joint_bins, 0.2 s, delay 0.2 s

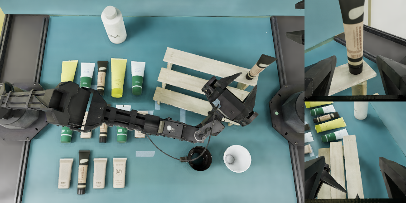R joints -24 -54 27 0 58 0, 90 -254 404, 33 80 -50, 92 -39 0, 62. L joints -11 57 -42 96 56 -104, 55 -240 176, 72 -69 -5, -69 -72 -2, 47. Camera -173 -2 778, 27 3 -96, 2 -100 -3

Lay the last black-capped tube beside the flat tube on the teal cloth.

128 128 128 128 128 128 255 128 128 128 128 128 128 189
